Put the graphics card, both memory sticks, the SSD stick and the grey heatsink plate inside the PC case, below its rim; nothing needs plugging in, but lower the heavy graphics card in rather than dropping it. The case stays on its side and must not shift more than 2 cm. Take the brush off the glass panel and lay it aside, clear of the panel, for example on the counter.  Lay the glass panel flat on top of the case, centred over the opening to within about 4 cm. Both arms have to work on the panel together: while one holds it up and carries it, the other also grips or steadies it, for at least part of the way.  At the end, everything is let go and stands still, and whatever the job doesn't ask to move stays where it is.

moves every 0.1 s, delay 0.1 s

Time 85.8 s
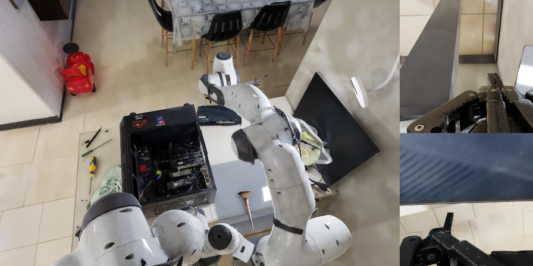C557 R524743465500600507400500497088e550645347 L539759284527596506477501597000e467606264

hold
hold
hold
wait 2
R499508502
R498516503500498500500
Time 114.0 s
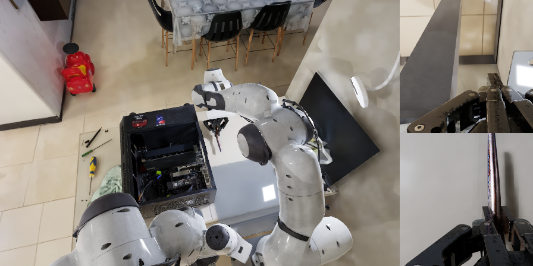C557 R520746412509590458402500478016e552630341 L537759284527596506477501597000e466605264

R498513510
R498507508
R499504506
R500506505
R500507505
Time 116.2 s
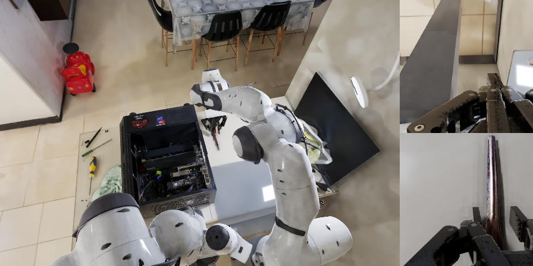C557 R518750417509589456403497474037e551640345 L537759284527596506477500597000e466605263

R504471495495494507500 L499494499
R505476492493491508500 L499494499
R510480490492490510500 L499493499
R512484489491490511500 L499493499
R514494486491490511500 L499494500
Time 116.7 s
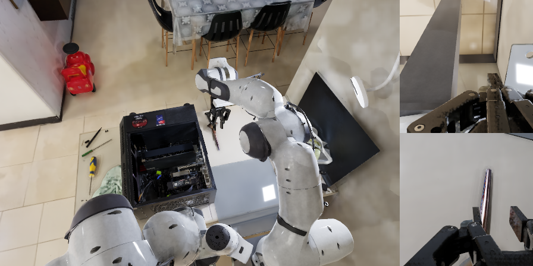C557 R522735414504584445410479461037e556637346 L537756283527596506477500597000e463603262

R513496486491489511500 L499495500
R512496486492489511500 L498496501
R512496486492489511500 L497497502
R512498486491489511500 L495498504
R512499486491489511500 L495498504
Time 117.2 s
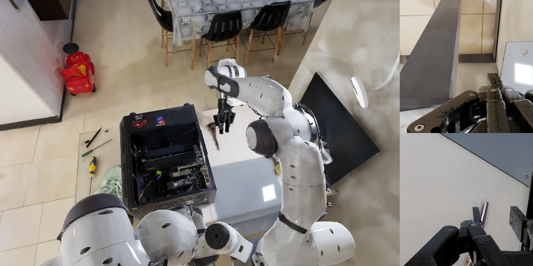C557 R529733406500574432427454450037e561639348 L536754284527596506477501597000e461602262

R512501486491489511500 L495498504
R512500485492489510500 L496499504
R511501486492489510500 L496499505
R511502486491489511500 L496499505
R511504486491489511500 L495499505
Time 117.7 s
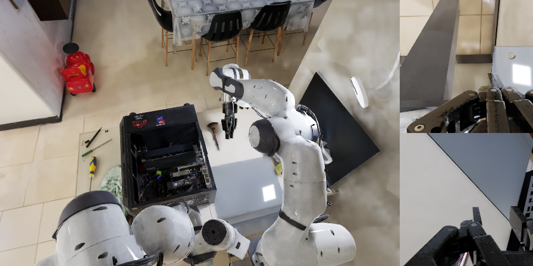C557 R535733398501561421450432447037e565644350 L534753287527596506477501597000e459601264

R511505486491489511500 L495500504
R510504486492488510500 L496500504
R509505486492488510500 L497500504
R509507485492489511500 L498500503
R509508485491489511500 L498501502
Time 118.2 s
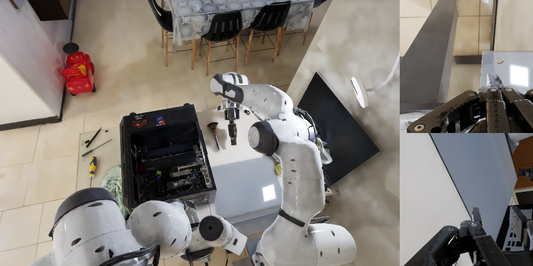C557 R541736390508547412476415452037e565650353 L532753289527596506477500597000e457601265

R509508486492490510500 L498502501
R506507489494491508500 L499502500
R505506491495493506500 L500503500
R503502495497496503500 L501502500
R502503496498497503500 L501502500
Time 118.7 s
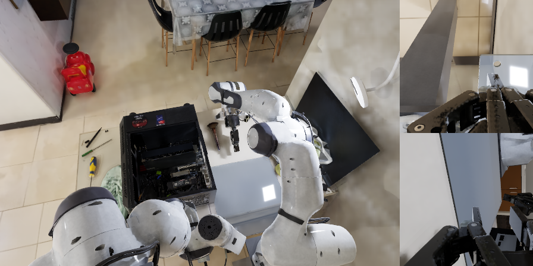C557 R544740384515537409496408462037e565655354 L531754290527596506477501597000e457601266

R503502496498496504500
R504503494497496503500 L501502501
R503505494497496503500 L501502500
R503504495497496504500 L501502500
R503503496498496503500
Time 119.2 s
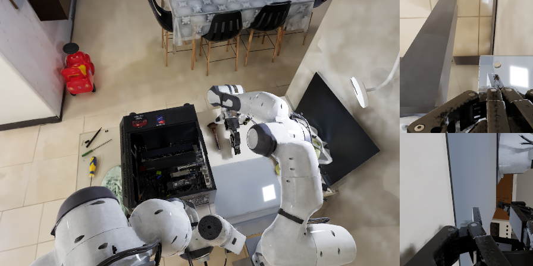C557 R546742381519534408505406467037e565657354 L531754290527596506477501597000e458602266

R502501498
hold
hold
hold
L500502500
L500502500
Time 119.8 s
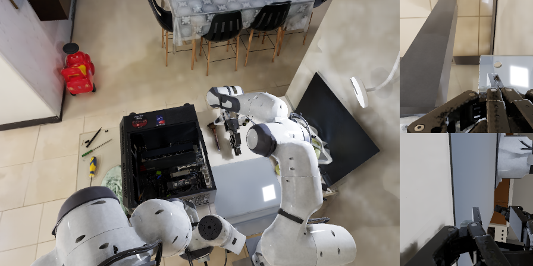C557 R546742381521533408507406468037e565658354 L531755290527596506477501597000e458602266

L500503500
L500503500
L500503500
L500503500
L499504500
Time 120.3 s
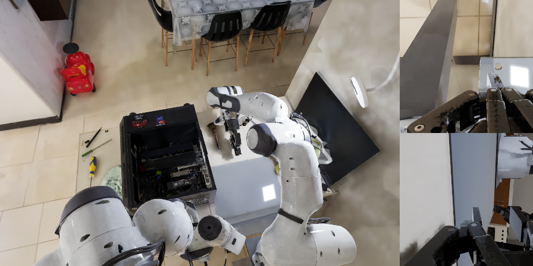C557 R546742381521533408507406468037e565657354 L531756290527596506477500597000e459603266

L499505500
L499506499
L498507499
L498508499
L498508499
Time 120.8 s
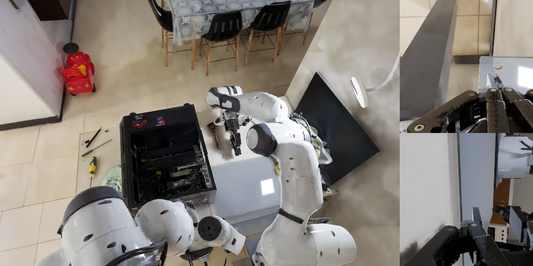C557 R546742381521533408507406468037e565657354 L532756290528596506477500597000e460603267

L498508499
L498508499
L497508499
L497508499
L497507499
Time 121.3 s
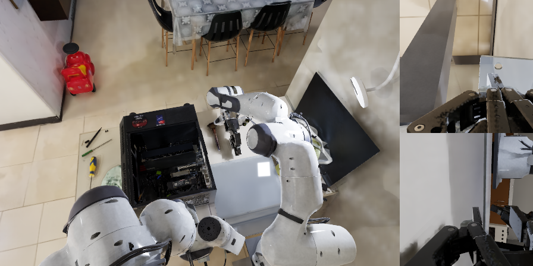C557 R546742381521533408507406468037e565657354 L532758290528596506477500597000e462605267

L497505499
L497504499
L497504499
L497504499
L497504499
L497504499
L497504499
R501502493499500500500 L497504499
R503503487 L497504499
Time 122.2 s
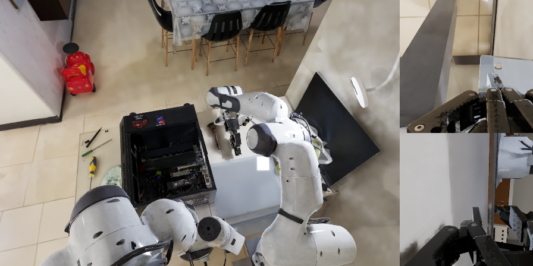C557 R546742381521533408507406468037e565657354 L532759290528596506477500597000e462605268

R502503489 L497504499
R501501492 L497504499
R501501493499500500500 L497504499
R501503491 L497504499
R500502495 L497504499
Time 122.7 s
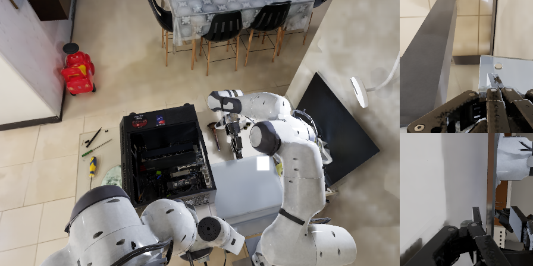C557 R548743375521531407507405470037e567653353 L532759290528596506477500597000e462605268

R501500496 L497504499
R501500495 L497504499
R501502493 L497504499
R500503493 L497504499
R500501496500500500463 L497504499
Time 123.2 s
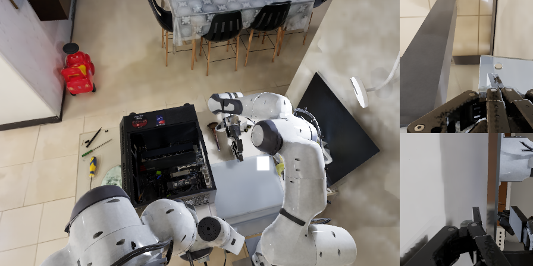C557 R548744372521531407507405470037e568650353 L532759290528596506477500597000e462605268

R500499499500500500463 L497504499
R500499501500501500466 L497504499
R500499501500501500476 L497504499
R499500500500500500485 L497504499
R499500500500500500495 L497504499
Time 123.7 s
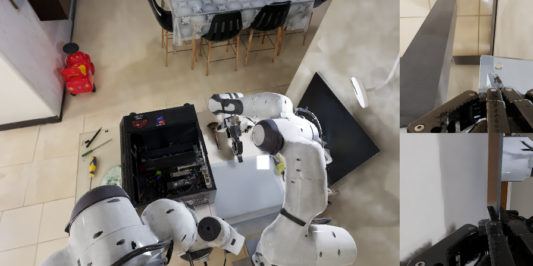C557 R549744372521531407507405470006e568649353 L531759290528596506477500597000e463605268

R499501501500500500495 L498503500
R499501501500500500495 L498503500
L498503500
L498503500
L498503500
L497503500
L497503500
R500486496502500501495 L498494497
R501471492504500502495 L499485494
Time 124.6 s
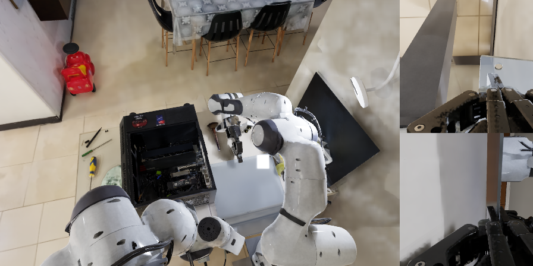C557 R548744372521531407507405470006e568647351 L531759290527596506477500597000e461604267

R503459486510500503495 L497471494500500499500
R505459483513500503495 L495463496500499498500
R507465478515500503496 L487457501499499496540
R507467476515500504496 L485452503498499494540
R507468474515500504496 L482442504498500492537e414483500
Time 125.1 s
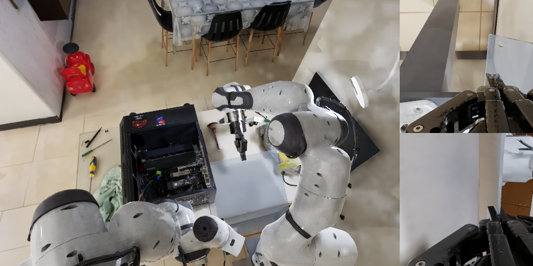C557 R549727366519552417512414450005e572620337 L530746288530595505476502597007e449598264

R508469473516500504496 L476426507499499490528e387486498
R505482481509500502496 L479431510500499491520e397487494
R503494490 L483433516503499491511e408488487
R503495491502500501496 L481423522505498489500e396490479
R504493493 L482432522507498491500e411491474
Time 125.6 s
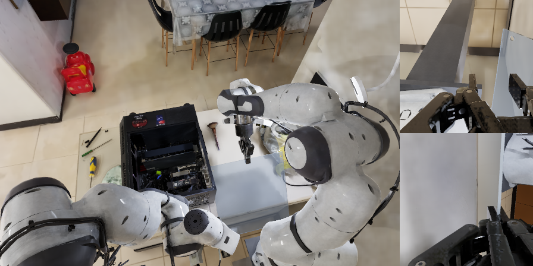C557 R551718359515567428517426435005e573601315 L527739284535594498477511597040e432597270

R505482486507499501496 L480427523507498491500e401497474
R504482482508499501496 L477425525506498491500e393505473
R507482476511500502496 L476425527506497490500e391513475
R508480474513500503496 L475429529505497490500e396521476
R507483477511500502496 L477443525504497492500e415524479
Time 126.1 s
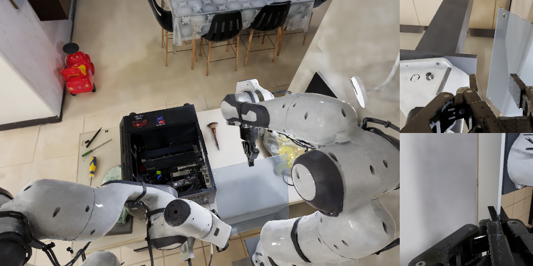C557 R553712353513577438519436425005e571594299 L524721288544590498477513596040e408597268

R507486477510500502496 L482464520501499495500e443525490
R507487475511500503496 L495481513498501496500
R507487476510500502496 L499484515498500496500
R506488475511499502496 L495484520498499496500
R506490476510500502496 L495486523498499495500
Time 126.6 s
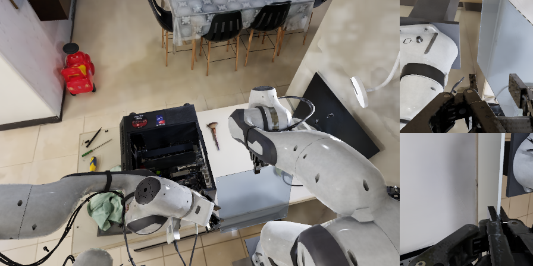C557 R556703341508590458522457413005e566592262 L518698301557582502475515596040e378609263

R508491476510500503496 L497487525499500495500
R506492479509500502496 L498493519499501496500
R504495484506500501496 L500497514499500497500
R504497487504500501496 L500498513
R504497489503500501496 L501497511499500499500e497508509
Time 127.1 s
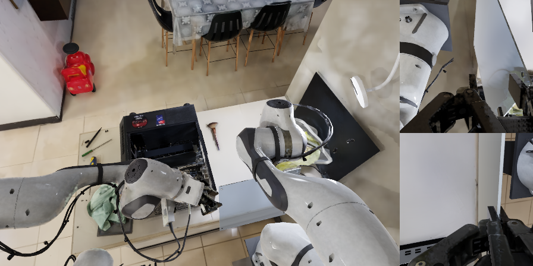C557 R558700333504596472524472407005e566600237 L516692312564577501475519595040e372616266

R503497490503500501496 L500498508e496509508
R503497492 L499500507499501499500
R502497493502500500496 L499500506
R503497493 L499500506500500499500
R503497492502500500496 L500500505
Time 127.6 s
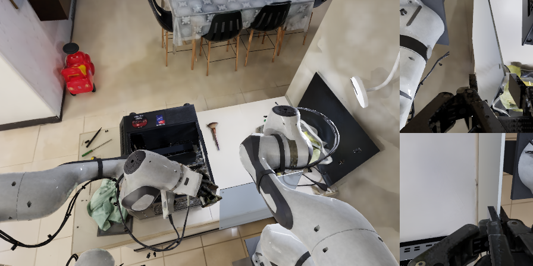C557 R559699330503597477524477406005e567604229 L516691317566575501476520595040e370619270

R503497492502500500496 L500500505
R502498494 L500500502
R502499496
R501499498 L499502498
R502499498 L499502499
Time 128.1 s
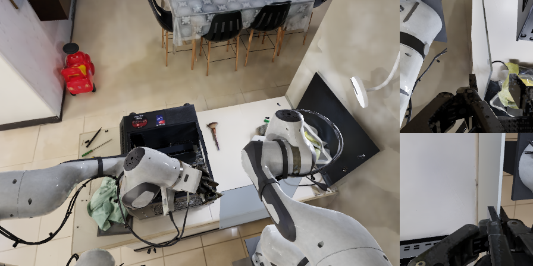C557 R559699328502598480524480405005e568608224 L517690319567574501476521595040e370620270

R502499498 L499502499
R502499498
R502499498
R501499498
R501499499
hold
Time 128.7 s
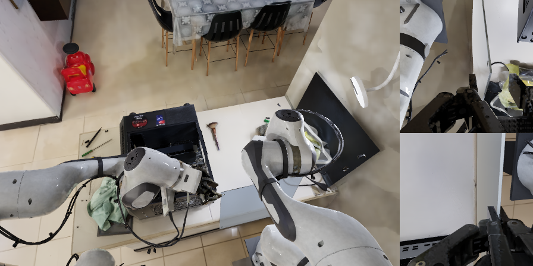C557 R559699328503598479524479405005e568608224 L516690318567575500476521595040e371619271

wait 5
L506507500
L511513500
L515516500
L513512501
L509509502
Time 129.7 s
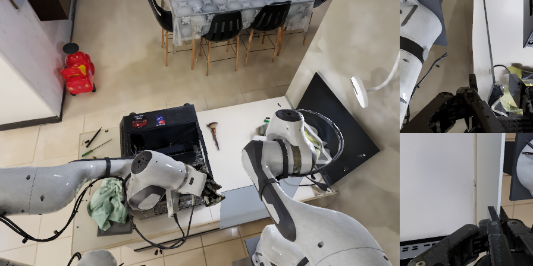C557 R560699328503598479524479405004e567608224 L520695318566575500476521595040e375617274

L505505501
L505504501
L505504502
L506506501
L507506500
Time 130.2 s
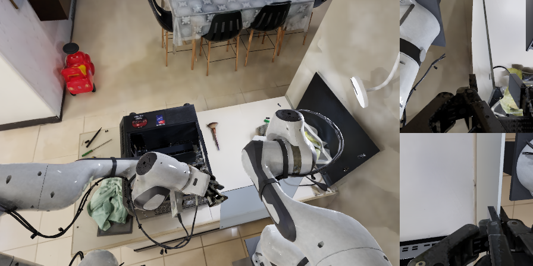C557 R560699327503598479524479405004e567608224 L522698319566575500476521595040e379615276

L506506501
L505505501
L503502501500500499460
L501500501500499499460
L500500501500500499464
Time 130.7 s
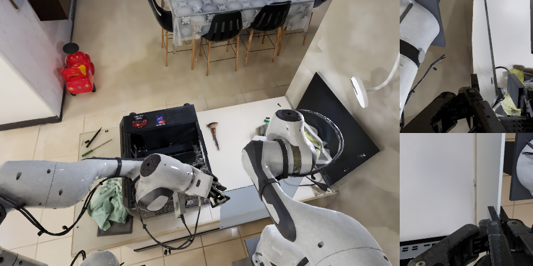C557 R560699327503598479524479405004e567608224 L525700319567575501476521595032e383614279

L501500499500500500473
L501500499500500500481
L501500499500500500490
hold
hold
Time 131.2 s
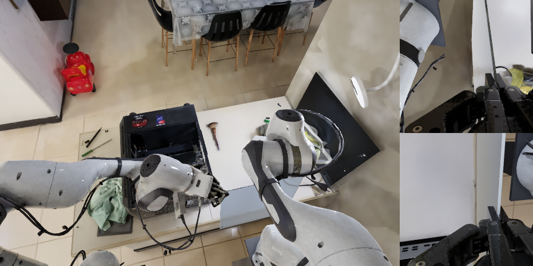C557 R560699328503598479524479405004e567608224 L525700319567574501476521595004e382614278

R500484503501500500496 L501485504501500500500
R502469506503500500496 L502470507503500500496
R502459507504501500496 L502460510504500500496
R501462506503501500496 L501463509503501500496
R501464506502501500496 L501465510502501500495
R500462509502501500496 L500462514503502500495
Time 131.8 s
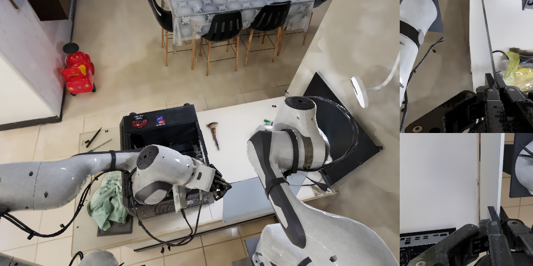C557 R561683331503599485523485404005e568610222 L526685322567574504477516596005e379615275

R499460511503502500496 L498461517504502501495
R498460512502503500495 L497461520504503501495
R498460511501504500496 L497460517501503500496
R498460511500504500496 L498459516501505500495
R497457515501504500496 L497458519501506500495
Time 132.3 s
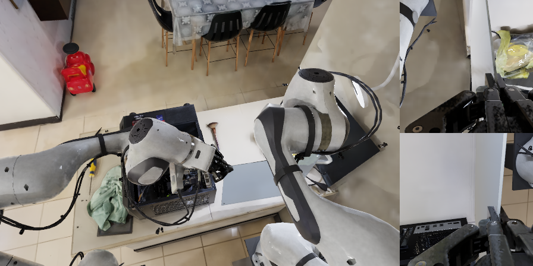C557 R561662336502599490518490402005e568607225 L525665330568574505482511598005e376618276

R497457516501505500496 L497457520501506501496
R497456516501506500496 L497457521501506501496
R496456517501506500496 L496457521501506501496
R496456516500506500496 L496456521500506500496
R496456517500506500496 L496457522500506500496
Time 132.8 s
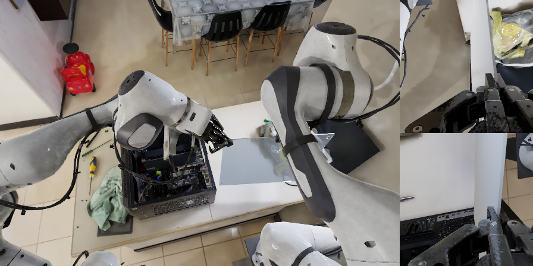C557 R559639344501600493508493401005e567601234 L523642342568574500491507599005e379619281

R496457517501505500496 L497457522501507501496
R496458517501505500496 L497458522501507501496
R491465515500506500496 L491465520501507501496
R485471514500507500496 L485472520500507501496e518494506
R475484511500508500496 L476484519500509501496e510499505
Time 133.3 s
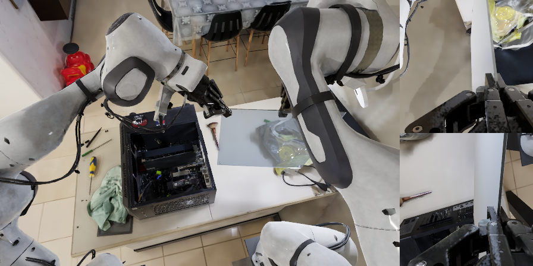C557 R555619351500600495497495400005e567595247 L519621354567574494503505600004e387618288

R470490509500508500496 L472490517500509501496
R470496507500508500496 L471496514499509500496
R474498506500506500496 L476498511499508500496
R480499505500505500496 L481498508499506500496
R490499504 L490498504500503500496
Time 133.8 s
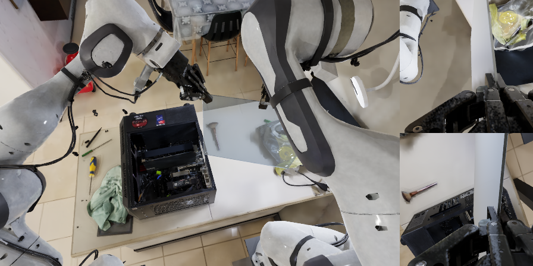C557 R541615354499600495483495402005e566593253 L506618362565574485517505598005e390620292

R491499504499503500496 L491498503500503500496
R490499504499503500496 L491499503500504500496
R488499504500503500496 L488498504500504500496
R491499504 L491498503
R493499503500502501496 L493499501500502500496
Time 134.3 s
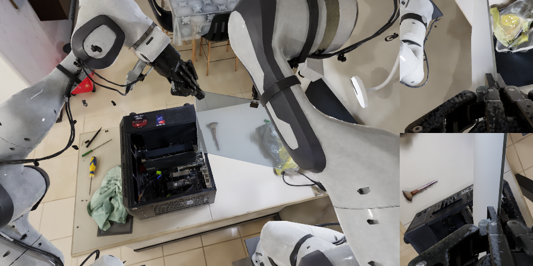C557 R536615355499600495478495403005e565593255 L501618365565574482521505598005e391621293

R493500503 L493499502500503500496
R493499503500502500496 L493499502500503500496
R493499504 L493499502
R496499503 L495499501500502500496
R498500503 L497499500
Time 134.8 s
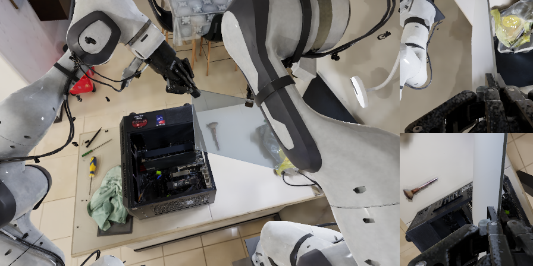C557 R532614355499600495475495403005e565593256 L498617366564574480524505597004e391621294

R500500502
R500500502 L499499498
R500500502 L499499498
R500500502 L499499498
L499499498
L499499498
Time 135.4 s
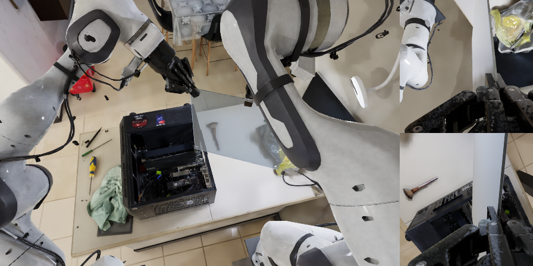C557 R532614356499600495476495403005e565593256 L498617366564574480525505597004e392622294

hold
hold
hold
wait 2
L500500500499500500536
L500500500499500500536
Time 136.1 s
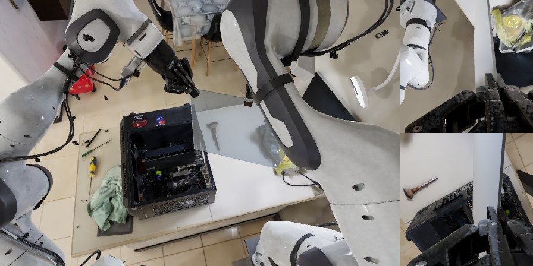C557 R532614356499600495475495403005e565593257 L497617366564574479526505597006e392622294

L501500501500500500533
R498500499 L503500501500499500525
R498500498 L493489504500499500516
L481479507500499500508
L473471508
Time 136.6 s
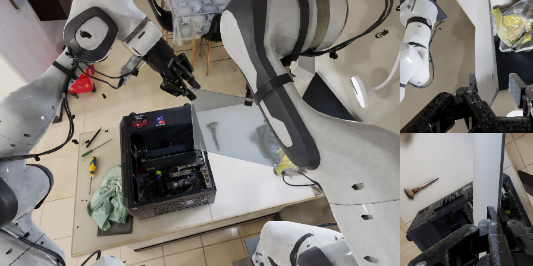C557 R532614356499600495475495403004e565593257 L495615367564574479525506597040e392621294

L485482504
R496500500500502501496 L484490500500497502500
R492501500500503501496 L476492497500494503500
R492501500500502500496 L470490496501494503500
R485501500499505500496 L472498489500492504500
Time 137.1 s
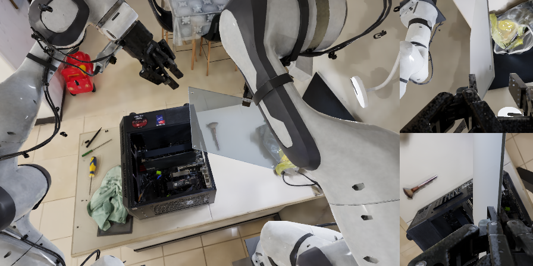C557 R530615356498600495473495404004e564593257 L483606368563575483519506598040e392618291

R477501501499508501496 L477506486499490504500
R473501501499507501496 L472507484500489504500e468492464
R475502501500507500496 L467506484500488505500e471492461
R476501501500508500496 L470507483500488505500
R475501501499508501496 L474507484500489505500
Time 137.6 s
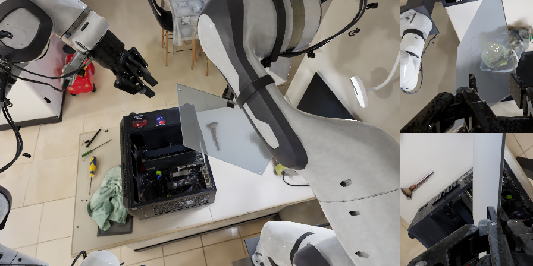C557 R519615355497600495461494408004e563592259 L467608360559581494500508600040e379615276

R475501501499508501496 L472508485500489505500
R475502501499508501496 L471508485500488504500
R475502501500507501496 L472507484500488504500
R475501501499507501496 L471507483500489505500
R475501502499508501496 L470507484500489505500
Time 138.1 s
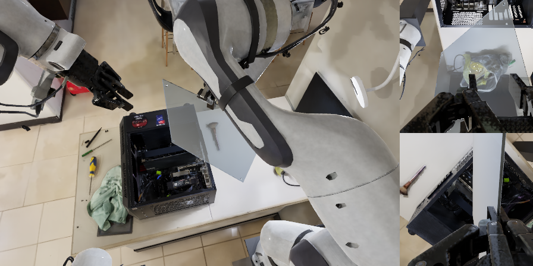C557 R506616355495600494448492415004e562592263 L452611352552586505478508597040e370615259

R475501502499508501496 L471507484500489505500
R474501501500508501496 L470508484500488505500e491502466
R475501500500508500496 L470508484500488505500e494501466
R475501500499507501496 L472507484500489505500
R475502502499507501496 L471508484499489504500
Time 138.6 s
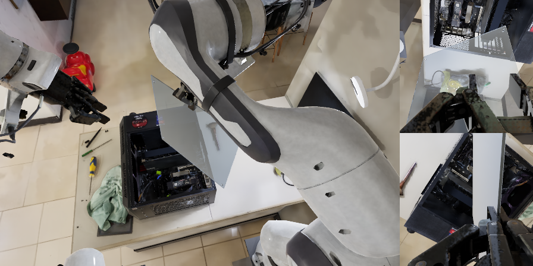C557 R492617354492600494436490424004e561591268 L436614344541590515457505590040e365616242

R475502502499508501496 L470510485499489504500
R474501501500508500496 L471511486499489505500
R475501500500508500496 L471512486499489505500
R475501502500508501496 L472513487499490504500
R475502502499507501496 L471514487499490503500
